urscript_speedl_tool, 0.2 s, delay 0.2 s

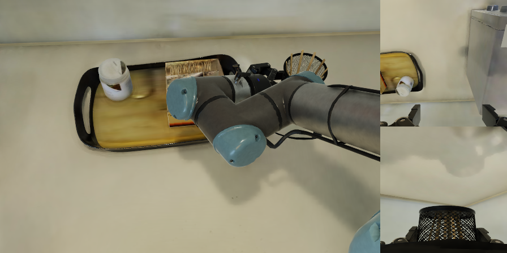R 224 676 516, 82 42 39, -43 1 90, 85. L -458 431 378, 1 88 48, -100 0 2, 88. Camera 855, -2 85 53, 100 2 0

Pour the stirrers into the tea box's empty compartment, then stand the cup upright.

speedl(in_tool([0.001, -0.001, 0.002, 0.00, 0.00, 0.00]), a=5) # right
rq_move(122) # right
speedl(in_tool([0.000, 0.000, 0.000, 0.00, 0.00, 0.00]), a=5) # left
rq_move(0) # left
